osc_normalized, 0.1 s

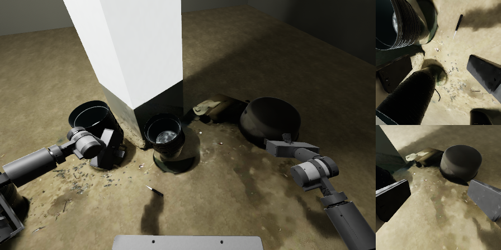R 630 -397 448, 76 0 -65, -3 -100 -4, 86. L 610 324 359, 32 -13 -94, -92 22 -34, 86. Base. Head 0 48. Camera 151 -1 1102, 67 0 -75, 0 -100 0

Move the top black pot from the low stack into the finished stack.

[0.000, 0.000, 0.000, 0.000, 0.000, 0.000, -1.00, 0.000, 0.000, 0.000, 0.000, 0.000, 0.000, -1.00, 0.030, -0.004, -0.014, 0.000, 0.000]
